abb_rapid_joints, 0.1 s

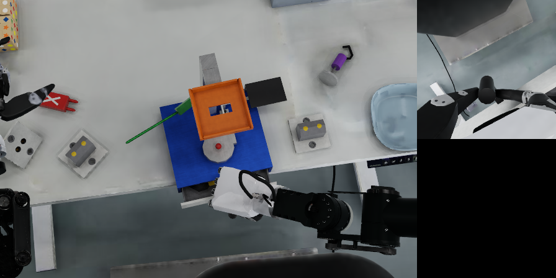R joints 57 -18 -12 86 -125 0 -9, 291 -23 35, -15 7 -99, 42 91 0, 18, tips -15 125 191, -16 171 200, -26 128 150, -48 134 144, -69 139 137. L joints -11 12 -90 -77 103 6 3, 530 326 229, 68 -73 -7, 71 64 28, 97, tips 56 96 192, 55 213 197, 60 136 146, 80 139 136, 101 145 128. Camera 95 35 1181, 29 -1 -96, -5 -100 0
T_ROB_R: MoveAbsJ [57.3,-17.7,-12.2,85.6,-124.9,-0.3,-9.3], vmax, fine, tool0;
T_ROB_R: g_MoveTo 17.7;
T_ROB_R: Set_thumb [-14.7,124.8,190.9];
T_ROB_R: Set_index [-16.4,170.7,200.1];
T_ROB_R: Set_middle [-26.3,127.7,149.8];
T_ROB_R: Set_ring [-47.8,134.2,143.6];
T_ROB_R: Set_little [-68.8,139.5,137.5];
T_ROB_L: MoveAbsJ [-10.7,11.5,-89.6,-77.4,102.9,6.2,3.4], vmax, fine, tool0;
T_ROB_L: g_MoveTo 97.0;
T_ROB_L: Set_thumb [55.6,96.1,191.8];
T_ROB_L: Set_index [55.0,213.3,197.3];
T_ROB_L: Set_middle [59.8,135.5,146.3];
T_ROB_L: Set_ring [79.8,139.4,136.4];
T_ROB_L: Set_little [100.7,144.7,128.5];

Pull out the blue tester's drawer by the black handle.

T_ROB_R: MoveAbsJ [56.4,-18.7,-12.9,88.7,-125.7,0.1,-11.6], vmax, fine, tool0;
T_ROB_R: g_MoveTo 0.3;
T_ROB_R: Set_thumb [-14.7,124.9,190.9];
T_ROB_R: Set_index [-16.4,170.4,200.1];
T_ROB_L: g_MoveTo 96.3;
